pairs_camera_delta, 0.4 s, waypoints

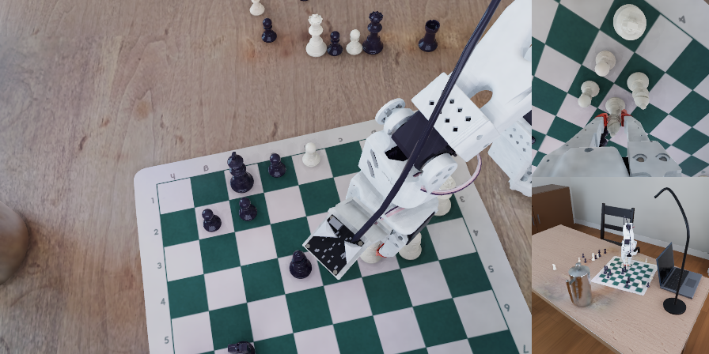R 107 64 494, -2 53 85, 68 63 -38, 14. Camera 511, -11 -45 -88

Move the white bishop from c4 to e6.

position x=+0 y=+1 z=+0 rotation rx=-0.1 ry=-0.4 rz=-0.4 grip=-11
